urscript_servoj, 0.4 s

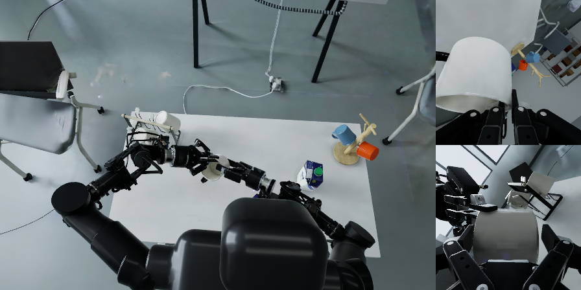R joints 27 -13 40 93 86 -14 -4, 371 63 228, 43 89 -15, 53 -38 -76, 87. L joints -63 53 -13 -89 -34 -24 35, 377 86 260, 17 -87 -45, 79 -16 60, 10. Camera -9 49 1222, 42 3 -91, 5 -100 -1
servoj([0.4705, -0.2331, 0.6900, 1.6145, 1.5019, -0.2396, -0.0724]) # right
rq_move(0) # right
servoj([-1.1011, 0.9168, -0.2319, -1.5540, -0.5924, -0.4135, 0.6074]) # left
rq_move(226) # left

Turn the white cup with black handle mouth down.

servoj([0.4684, -0.2330, 0.6877, 1.6188, 1.5007, -0.2377, -0.0710]) # right
rq_move(120) # right
rq_move(255) # left
